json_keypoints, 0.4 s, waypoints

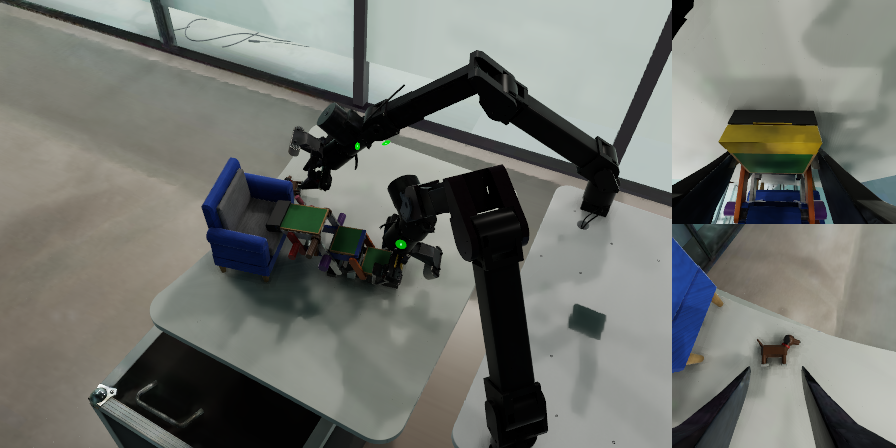R 610 -101 45, 63 21 -75, 36 -93 4, 58. L 350 32 22, 33 8 -94, -22 97 0, 84. Camera 58 757 1024, 32 -58 -75, -88 -48 0
{"right": {"points": [534.7, -126.4, 135.4, 595.9, -64.7, 43.9, 623.9, -137.5, 46.9]}, "left": {"points": [310.4, 23.3, 135.4, 338.5, 83.0, 22.5, 361.8, -18.4, 22.5]}}

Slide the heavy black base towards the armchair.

{"right": {"points": [534.5, -126.4, 135.3, 596.0, -65.3, 43.9, 623.6, -137.0, 46.7]}, "left": {"points": [314.1, 32.1, 135.6, 345.7, 73.4, 23.0, 360.8, 11.9, 22.4]}}
